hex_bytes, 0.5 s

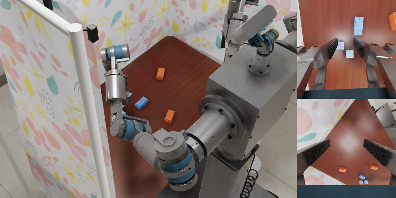R 358 1302 1351, 0 100 -1, 2 -1 -100, 92. L -109 1392 1168, 16 96 22, 79 1 -62, 46. Camera 1463, 0 77 64, 100 0 0

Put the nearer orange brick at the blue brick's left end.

80080080080080080003C9E5D1189B8A58105BB75E
